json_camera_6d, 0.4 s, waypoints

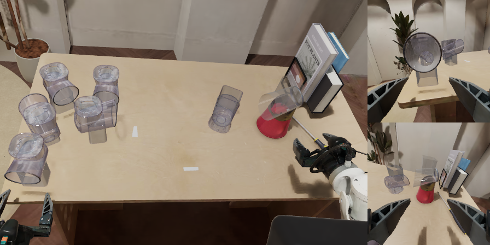R 360 45 916, -16 -50 85, 98 -17 8, 85. L -398 189 821, -2 -75 66, 97 15 20, 83. Camera 851, 14 -62 -77
{"right": {"position": [0.360, 0.045, 0.916], "rotation": [-0.105, -0.849, -0.517, 0.982, -0.171, 0.082], "gripper": 0.085}, "left": {"position": [-0.398, 0.189, 0.821], "rotation": [0.246, -0.646, -0.723, 0.969, 0.146, 0.199], "gripper": 0.083}}

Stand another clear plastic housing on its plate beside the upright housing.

{"right": {"position": [0.360, 0.045, 0.916], "rotation": [-0.104, -0.849, -0.518, 0.982, -0.170, 0.082], "gripper": 0.085}, "left": {"position": [-0.403, 0.182, 0.824], "rotation": [0.142, -0.662, -0.736, 0.989, 0.066, 0.132], "gripper": 0.084}}
